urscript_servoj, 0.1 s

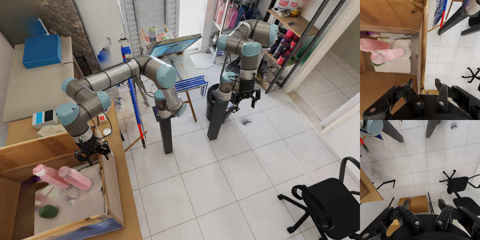R joints -137 -100 85 -95 -74 -36, -479 -56 478, -42 6 -91, -14 -99 0, 87. L joints 213 -74 60 -82 -80 -59, -491 706 424, -21 -1 -98, 4 -100 0, 69. Camera -933 462 1247, 53 -19 -82, -33 -94 0
servoj([-2.3988, -1.7461, 1.4910, -1.6631, -1.2993, -0.6360]) # right
rq_move(1) # right
servoj([3.7143, -1.2899, 1.0386, -1.4294, -1.3922, -1.0253]) # left
rq_move(53) # left

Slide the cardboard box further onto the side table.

rq_move(0) # right
servoj([3.7526, -1.2859, 0.8273, -1.2295, -1.3964, -0.9865]) # left
rq_move(0) # left
